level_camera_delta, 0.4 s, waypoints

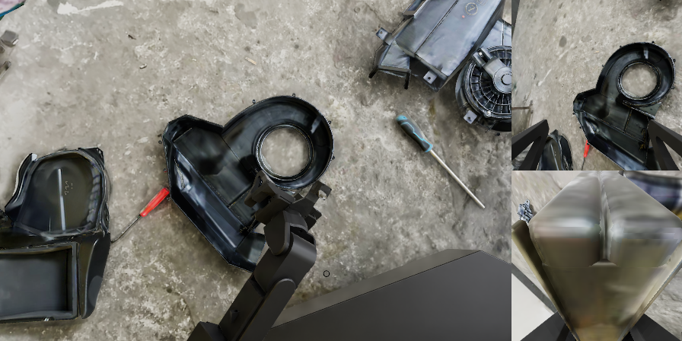R 798 1185 202, -31 81 50, 2 53 -85, 31. L 47 1130 98, -11 68 72, 74 54 -39, 99. Camera 1465, 0 99 12, 100 0 0

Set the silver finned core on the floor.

R540533486496504499469 L500500500500500500501
